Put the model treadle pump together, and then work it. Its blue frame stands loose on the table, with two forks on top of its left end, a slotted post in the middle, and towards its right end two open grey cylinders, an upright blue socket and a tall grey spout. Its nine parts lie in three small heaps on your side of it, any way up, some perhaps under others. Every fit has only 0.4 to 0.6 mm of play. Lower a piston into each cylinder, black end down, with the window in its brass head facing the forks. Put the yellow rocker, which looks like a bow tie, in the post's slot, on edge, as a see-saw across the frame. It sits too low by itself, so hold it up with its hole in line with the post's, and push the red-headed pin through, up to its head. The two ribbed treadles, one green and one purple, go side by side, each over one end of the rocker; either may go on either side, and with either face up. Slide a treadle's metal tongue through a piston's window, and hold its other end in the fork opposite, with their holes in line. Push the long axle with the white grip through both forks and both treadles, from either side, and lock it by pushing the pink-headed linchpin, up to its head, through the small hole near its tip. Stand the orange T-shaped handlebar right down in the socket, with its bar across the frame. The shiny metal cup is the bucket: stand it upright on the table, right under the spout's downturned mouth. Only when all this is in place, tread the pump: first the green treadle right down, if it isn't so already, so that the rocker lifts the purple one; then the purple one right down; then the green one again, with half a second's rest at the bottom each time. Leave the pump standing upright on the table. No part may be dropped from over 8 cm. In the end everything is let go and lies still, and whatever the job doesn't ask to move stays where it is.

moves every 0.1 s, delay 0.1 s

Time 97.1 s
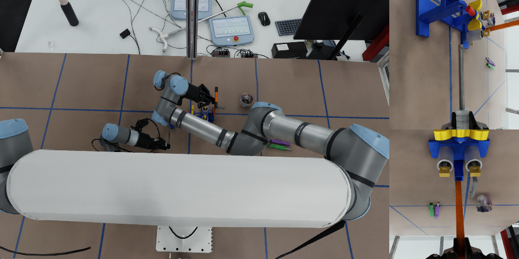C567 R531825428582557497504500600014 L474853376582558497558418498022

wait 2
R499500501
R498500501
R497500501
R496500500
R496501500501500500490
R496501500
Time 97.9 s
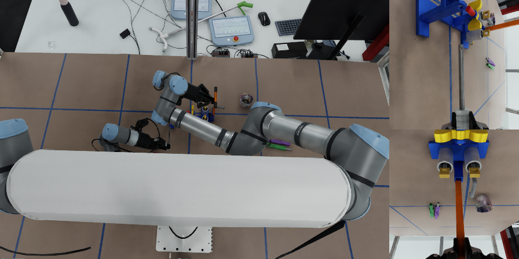C567 R530825428582557497504500600014 L474853376582558497558418498022

R497502500
R498502500
R499502500
R500502500
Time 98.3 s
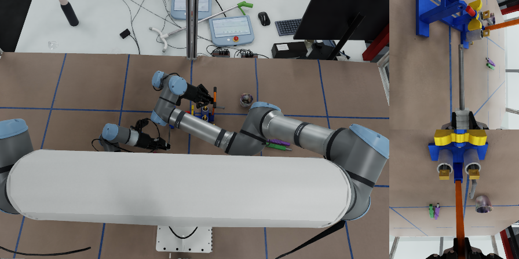C567 R529825428582557497504499600014 L474853376582558497558418498022

R500502500
R500503500
R500503500
R500502500
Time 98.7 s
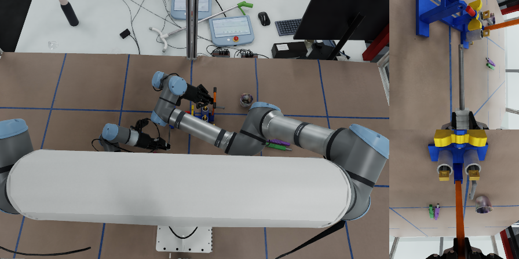C567 R529826428582557497504499600014 L474853376582558497558418498022

R500502500
R500502500
R500502500
R500502500
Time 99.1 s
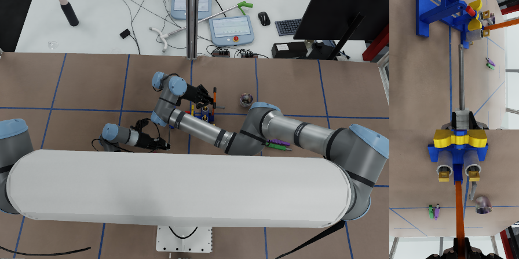C567 R529826428582557497504499600014 L474853376582558497558418498022

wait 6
R500502500
R500503500
R500506500
R500508500
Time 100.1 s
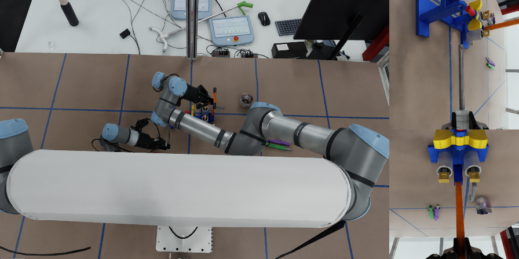C567 R529827428582557497504499600014 L474853376582558497558418498022

R500509500
R500510500
R500511500
R500511500
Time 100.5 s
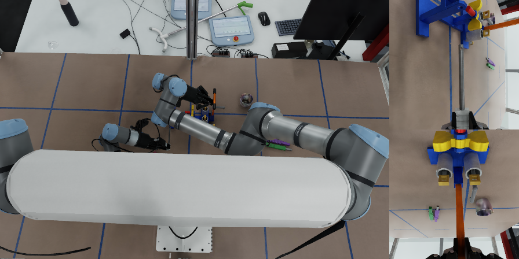C567 R529829428582557497504499600014 L474853376582558497558418498022

R500511500
R500511500
R500511500
R500512500
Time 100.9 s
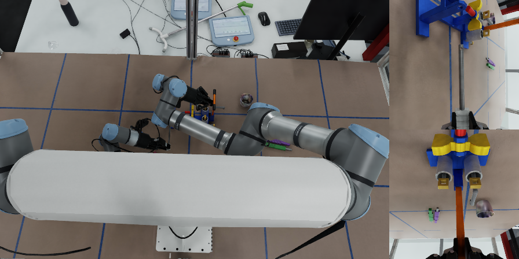C567 R529831428582557497504499600014 L474853376582558497558418498022

R500510499
R500500500
R500500500
hold
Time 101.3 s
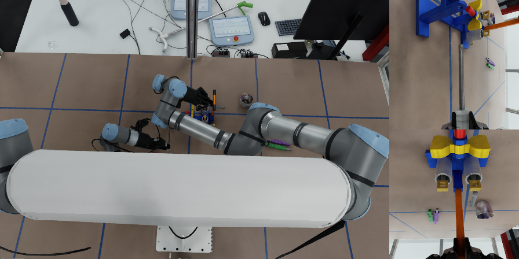C567 R529832429582557497504499600014 L474853376582558497558418498022

hold
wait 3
R502499500
R502498500
R502498500
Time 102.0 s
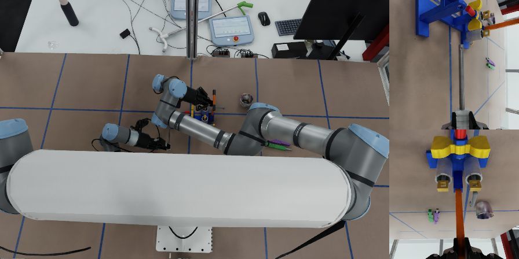C567 R529832428582557497504499600014 L474853376582558497558418498022

R502498500
R502499500
hold
hold
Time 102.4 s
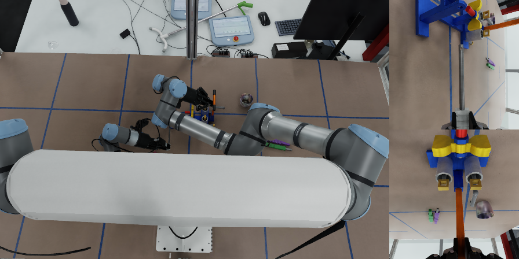C567 R529832428582557497504499600014 L474853376582558497558418498022

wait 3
R501502501
R500503501
R500505500
R500506500
R499506500
R499506500
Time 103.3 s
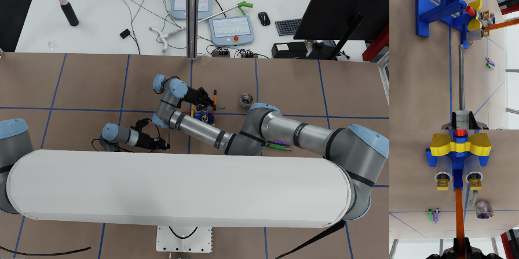C567 R530832429582557497504499600014 L474853376582558497558418498022

R498505499
R498503499
R498502499
R497501499
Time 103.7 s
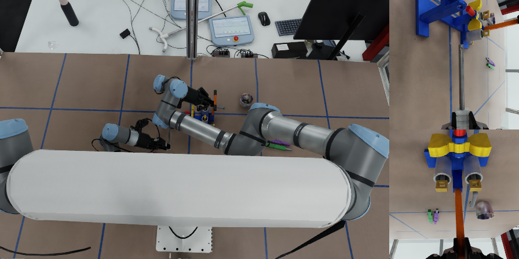C567 R530833429582557497504499600014 L474853376582558497558418498022

R497501498
R497501498
R497501498
R497501498
R497501498
R497501498
R497501499500500500514
R497501498500500500514
R497501499500500500514
R497501499500500500514
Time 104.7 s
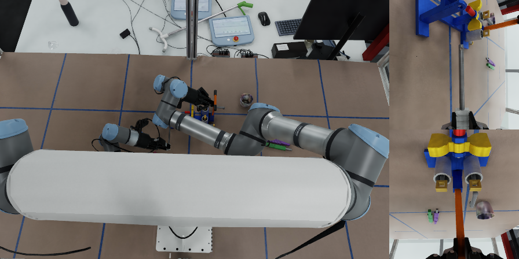C567 R530833429582556497504499600018 L474853376582558497558418498022

R488497498500500500506
R479494498
R471487498500500501511
R466482497500499502511
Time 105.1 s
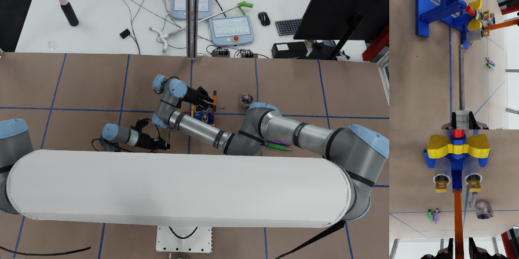C567 R529833429583556497504499600028 L474853376582558497558418498022

R483466493501500505511
R501451488501500507511
R527445481502501512500
R552445478502502515500
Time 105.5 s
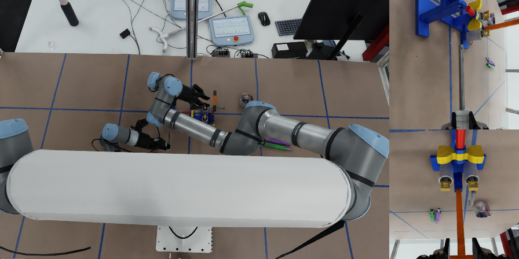C567 R524826428581559498504498600039 L474853376582558497558418498022

R570466472503502518500
R582487468503503521500
R589507465503503522500
R592520463503503523500
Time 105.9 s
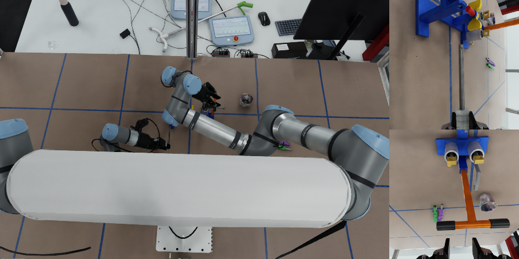C567 R538817422572570498506497600039 L474853376582558497558418498022

R593527463503503523500
R592530463503503524500
R592532463502503524500
R592532463502504524500
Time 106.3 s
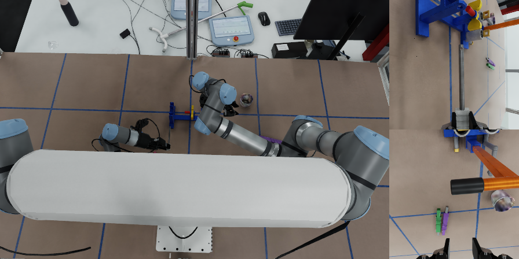C567 R561824413557582498510495599039 L474853376582558497558418498022

R592532463502504524500
R591532463502504524500
R591532463502504524500
R591531462502504524500
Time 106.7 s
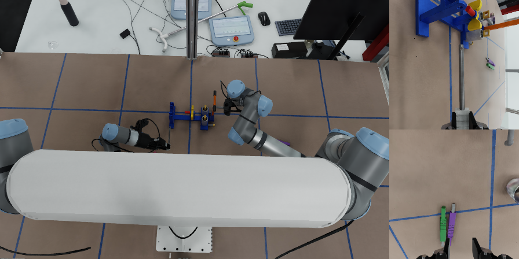C567 R583832404540592498514495599039 L474853376582558497558418498022

R590531462502504524500
R590531463502504524500
R584529465501504523500
R578526467501503521500
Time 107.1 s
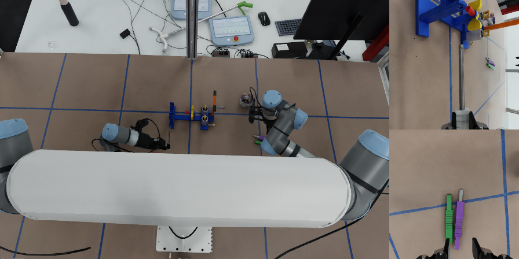C567 R605841396521598499519497598039 L474853376582558497558418498022

R567522471500503518500
R558519475500502515500
R544515480500502512500
R532511485500501509500
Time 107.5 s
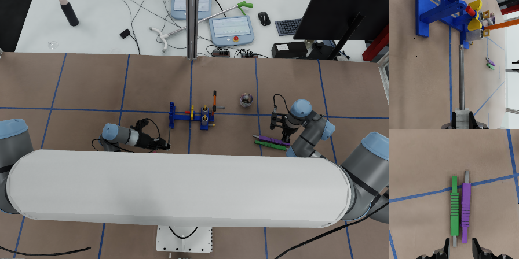C567 R622847388505600500522499598039 L474853376582558497558418498022

R520507490500501506500
R512504494500501503500
R506502497
R503501498
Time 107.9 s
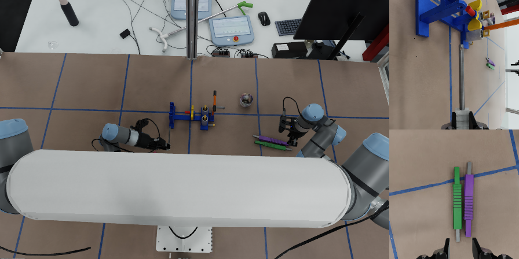C567 R628849386500600500523500597039 L474853376582558497558418498022

hold
hold
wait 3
R492507501500500500492
R485514503500500501492
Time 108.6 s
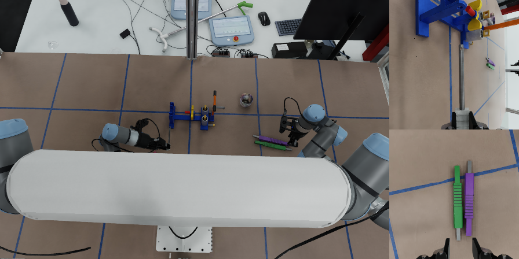C567 R629849385499600500523500597039 L474853376582558497558418498022

R469529505500499501492
R455541508
R450548508
R450551508
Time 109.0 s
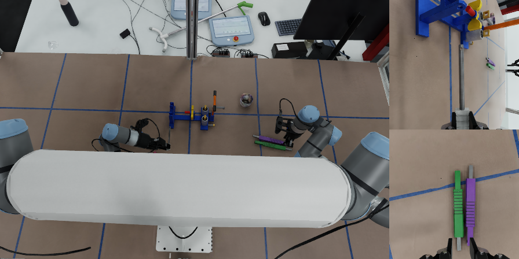C567 R623855386499600500523500597031 L474853376582558497558418498022

R459550506
R469547504
R480539503
R487532502
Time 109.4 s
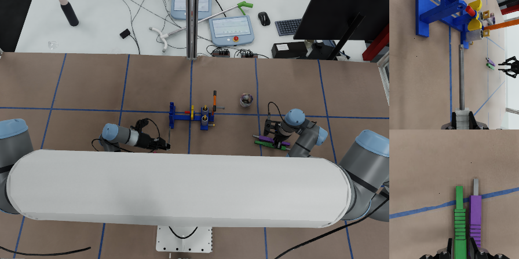C567 R613867388499600500523500597031 L474853376582558497558418498022

R493522501
R495513501
R497507500
R498504500
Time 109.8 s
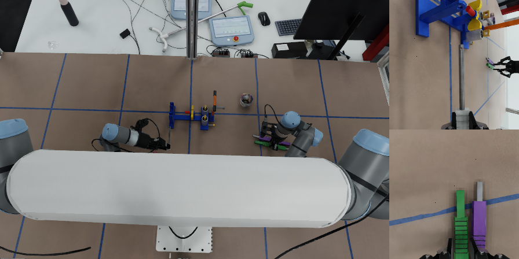C567 R611873388499600500523500597031 L474853376582558497558418498022

R498502500
R498501500
R498501500
hold
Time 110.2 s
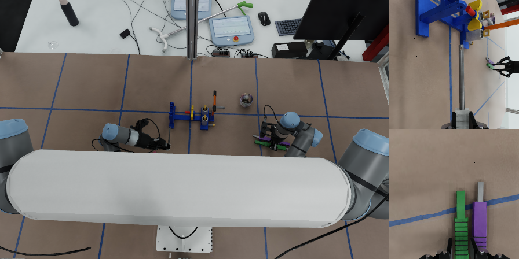C567 R611873388499600500522500597031 L474853376582558497558418498022

hold
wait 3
R500502500500500501500
R500505500
R500508500
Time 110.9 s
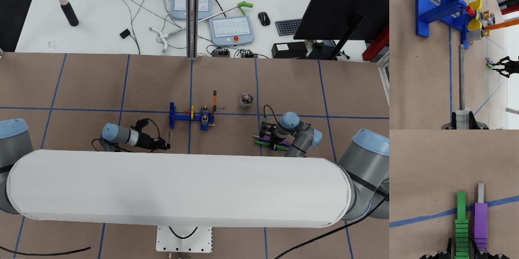C567 R611874389498600500522500597031 L474853376582558497558418498022

R500510499
R500510499
R500510500
R500508500
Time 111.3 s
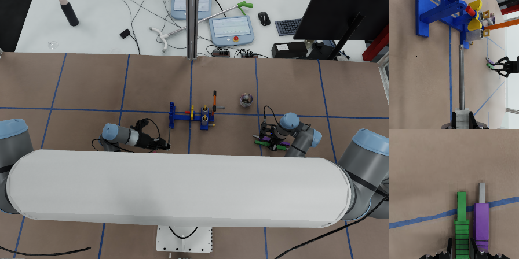C567 R611876388498600500522500597031 L474853376582558497558418498022

R500505500
R500503500
hold
hold
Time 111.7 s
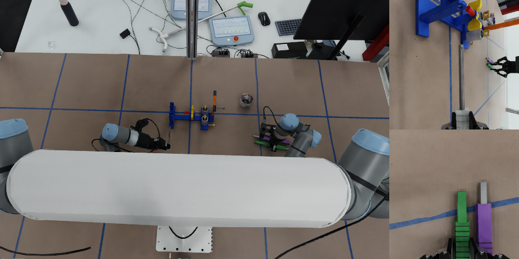C567 R611877388498600500522500597031 L474853376582558497558418498022

hold
hold
R500500500501501500469 L499501501
R500500500501501500469 L498501501
R501500500501501500469 L498501501
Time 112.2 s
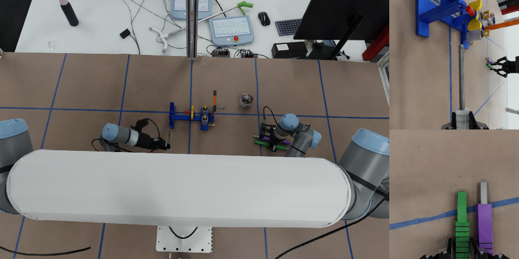C567 R611877388498600500522500597031 L474853376582558497558418498022

L498501501
R501500499500500500477
R501500499500500500477
R500491499499500500477
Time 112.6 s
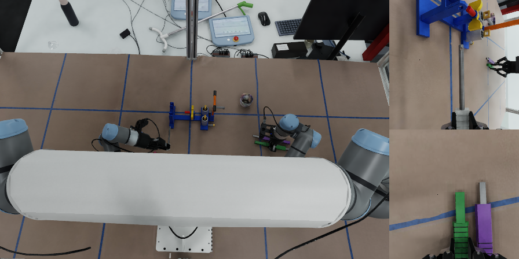C567 R611877389498600501523499597023 L474853376582558497558418498022

R500482499
R487468503499499500490
R475457507500499501490
R457445512500498502490
R440435516500497502490
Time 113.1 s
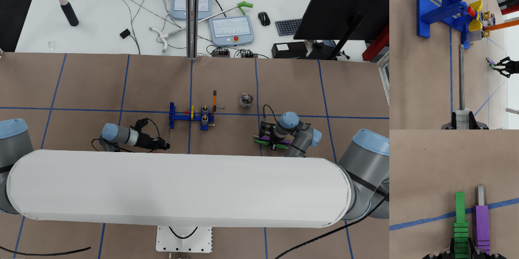C567 R608871389498600500523500597023 L474853376582558497558418498022

R430429519500497503490
R423425520500496503490
R420423521501496503490
R419421521501496503490
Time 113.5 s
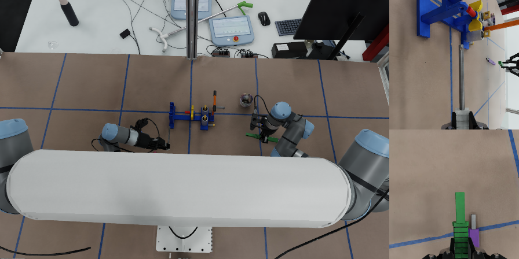C567 R593856393496600500520501598023 L474853376582558497558418498022

R418421521501496503490
R418421520500496503490
R417422521500496503490
R417423521500496503490
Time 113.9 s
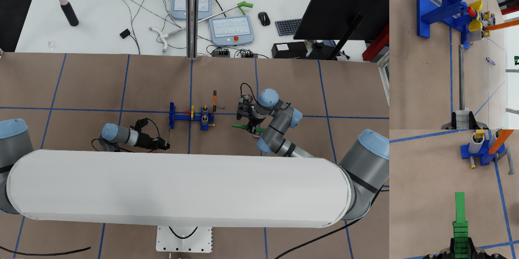C567 R573838399493600501517501599023 L474853376582558497558418498022

R413431522501496504490
R409440523501496504490
R403454524501496504490
R399466526500496504490
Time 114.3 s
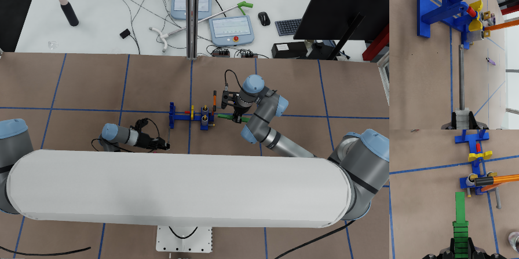C567 R552821405490600501514501599023 L474853376582558497558418498022

R394475526500496504490
R391480526500495504490
R390483526500495504490
R389484526501495504490
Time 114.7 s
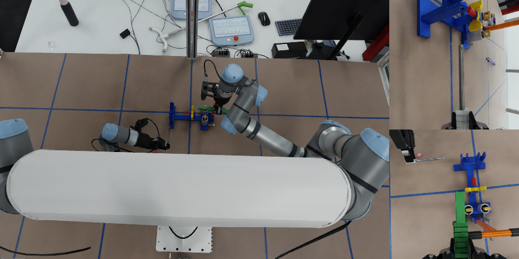C567 R528815412487599501511501599023 L474853376582558497558418498022

R400505524501496504490
R410525521501496503490
R427552517500497503490
R441572514500498502490
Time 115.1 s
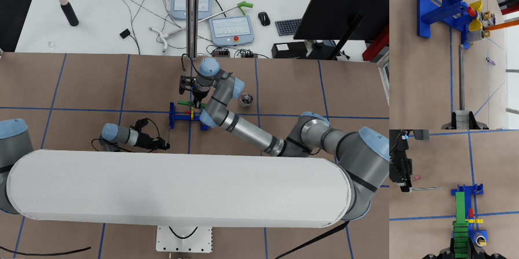C567 R504815418484599501507500600023 L474853376582558497558418498022

R454578511
R463579508500498501490
R472568506
R479558504
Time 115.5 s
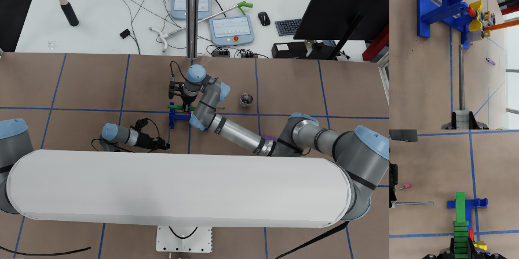C567 R492833422483599501505500600023 L474853376582558497558418498022

R486546503
R491537502
R495529501
R497523500
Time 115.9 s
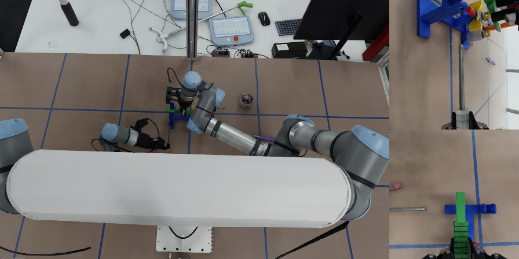C567 R488846422483598501505500600023 L474853376582558497558418498022

R498515500
R499509500
R499505500
R500503500
